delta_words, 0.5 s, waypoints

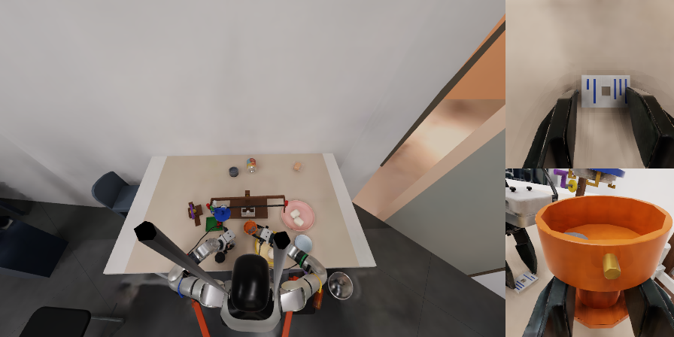R -11 963 375, -88 8 46, 43 -26 87, 32. L -116 1065 335, 47 81 34, 59 0 -81, 35. Camera 1077, 0 78 63, 100 0 0

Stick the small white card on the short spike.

R right 0 tipnear 1 close 32 L left 6 up 31 near 8 tipaway 0 close 35
